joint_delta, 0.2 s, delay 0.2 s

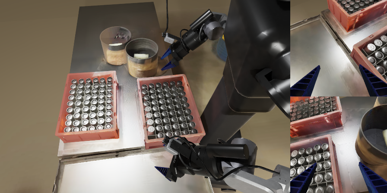R joints 32 -21 10 -149 -13 59 -76, 276 -205 199, 72 16 -68, 7 -99 -15, 93. L joints 43 45 -3 -141 23 31 81, 256 266 185, 72 -22 -65, -30 -95 -2, 87. Camera 296 468 860, 6 -57 -82, -99 -10 0

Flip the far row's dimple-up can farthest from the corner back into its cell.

R347509448501421685584491 L398447432438446686489488
